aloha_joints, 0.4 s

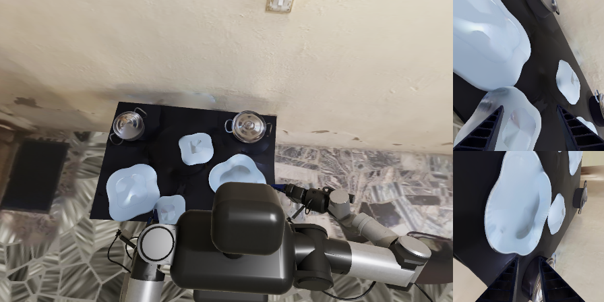R joints 16 -87 24 -123 -149 24 67, 240 -182 127, 26 79 -56, 18 53 83, 26. L joints 83 21 -1 -129 6 -21 17, 95 347 116, 86 17 -48, 49 -51 71, 67. Camera 35 13 1234, 31 2 -95, 5 -100 -1
[1.440, 0.366, -0.010, -2.259, 0.106, -0.362, 0.303, 0.65, 0.276, -1.514, 0.422, -2.139, -2.607, 0.425, 1.171, 0.25]

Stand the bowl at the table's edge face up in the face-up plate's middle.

[1.326, 0.358, -0.279, -1.687, 0.195, -0.995, 0.023, 0.64, 0.276, -1.514, 0.422, -2.139, -2.607, 0.425, 1.171, 0.25]
